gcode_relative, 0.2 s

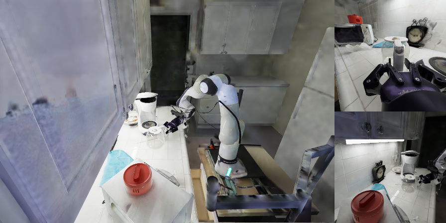R 437 -239 281, 75 63 -22, 64 -77 0, 52. Camera 454 827 999, -3 -89 -45, -100 4 0

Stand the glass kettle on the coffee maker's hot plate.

G91 G1 X5.4 Y5.1 Z-0.6 A0.0 B0.0 C0.0 S51.8
